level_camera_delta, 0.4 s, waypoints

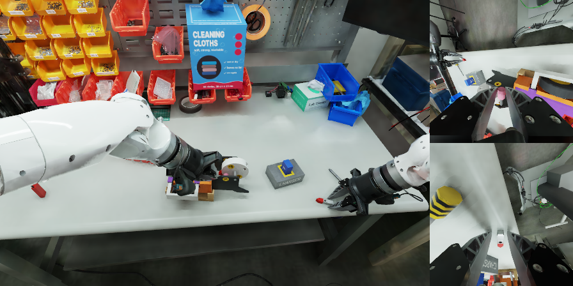R 353 643 368, -46 88 13, -28 -1 -96, 28. L -8 520 372, 49 84 22, -87 50 5, 14. Camera 658, 0 73 69, 100 0 0

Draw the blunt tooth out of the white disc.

R490498500491499468501 L500501501500500500486
